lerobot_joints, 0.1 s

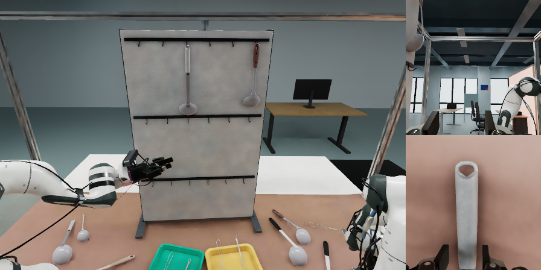R joints -13 13 -22 -150 -3 156 -47, 319 -772 21, -13 -3 -99, 28 -96 -1, 39. L joints -99 -31 74 -129 -97 117 133, 476 156 561, 2 -94 34, -100 -2 0, 51. Camera -394 -2 1057, 92 1 -38, 2 -100 0
{"right_j1.pos": -12.6, "right_j2.pos": 12.6, "right_j3.pos": -21.7, "right_j4.pos": -150.2, "right_j5.pos": -3.0, "right_j6.pos": 156.4, "right_j7.pos": -47.2, "right_grip.pos": 44, "left_j1.pos": -99.4, "left_j2.pos": -31.3, "left_j3.pos": 74.2, "left_j4.pos": -129.4, "left_j5.pos": -96.7, "left_j6.pos": 116.6, "left_j7.pos": 132.7, "left_grip.pos": 58}

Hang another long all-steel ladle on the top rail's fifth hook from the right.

{"right_j1.pos": -12.6, "right_j2.pos": 12.1, "right_j3.pos": -21.8, "right_j4.pos": -150.1, "right_j5.pos": -3.1, "right_j6.pos": 156.0, "right_j7.pos": -47.2, "right_grip.pos": 44, "left_j1.pos": -99.4, "left_j2.pos": -31.3, "left_j3.pos": 74.2, "left_j4.pos": -129.4, "left_j5.pos": -96.6, "left_j6.pos": 116.6, "left_j7.pos": 132.7, "left_grip.pos": 58}
